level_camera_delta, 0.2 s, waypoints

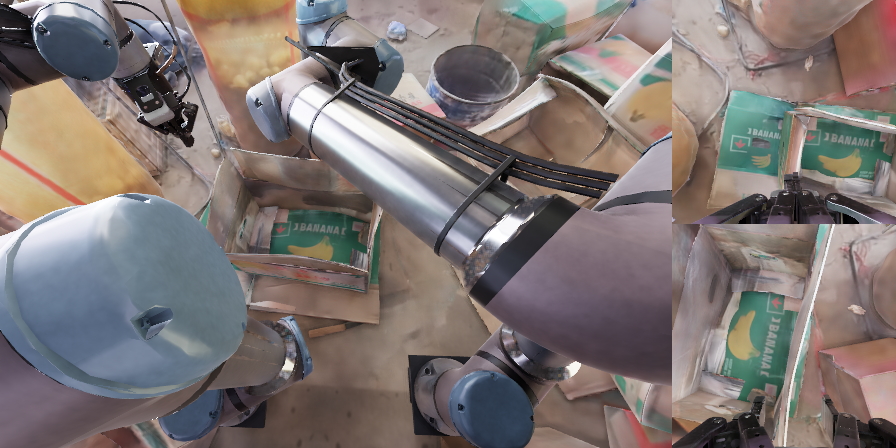R -30 533 460, -1 100 -3, -7 3 100, 55. L -343 480 437, 10 99 -6, 99 -10 3, 0. Camera 945, -1 91 42, 100 1 0

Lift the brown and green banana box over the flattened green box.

R484504503499506500499 L497496504498504495499
